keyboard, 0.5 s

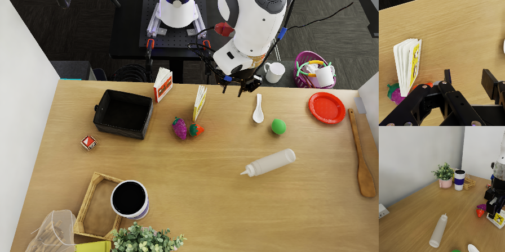R 168 674 459, -1 100 2, 97 2 -26, 45. Camera 828, 4 90 44, 100 -5 0

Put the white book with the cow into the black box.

> a63 f9 s7 k2 l1 z4
